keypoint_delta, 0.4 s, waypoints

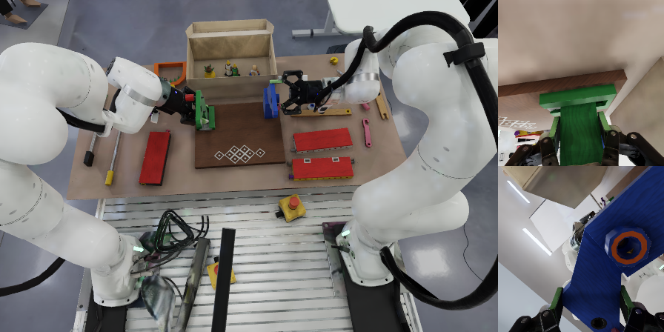R 66 778 632, -100 -1 -7, 3 79 -61, 76. L -169 885 631, 68 73 8, -7 -4 100, 53. Camera 939, -1 90 43, 100 1 0

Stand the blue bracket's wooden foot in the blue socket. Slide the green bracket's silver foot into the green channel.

R500511499501537477499473526 L498500516503500464497498544
